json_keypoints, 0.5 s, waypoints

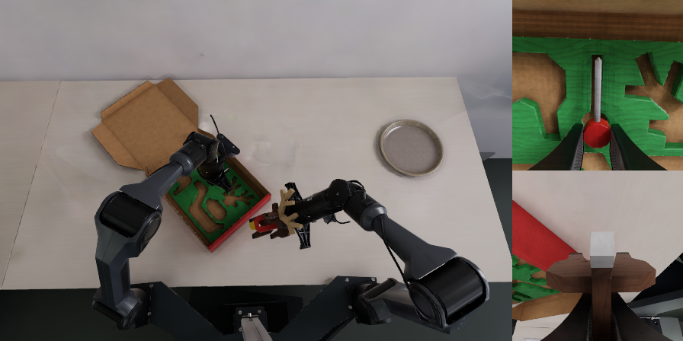R 191 -78 122, -8 57 -82, -99 -17 -2, 10. L 349 107 41, 1 -1 -100, -74 -67 0, 19. Camera 7 -11 956, 37 -1 -93, -2 -100 0
{"right": {"points": [200.0, -146.7, 219.6, 205.2, -75.5, 122.0, 175.9, -80.5, 121.3]}, "left": {"points": [347.9, 108.6, 160.7, 334.1, 94.4, 40.8, 363.0, 120.4, 40.7]}}

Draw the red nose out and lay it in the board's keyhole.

{"right": {"points": [177.1, -141.7, 211.3, 168.9, -69.2, 115.5, 149.1, -71.4, 117.6]}, "left": {"points": [347.9, 111.7, 157.7, 339.5, 106.4, 37.7, 354.4, 119.7, 37.8]}}
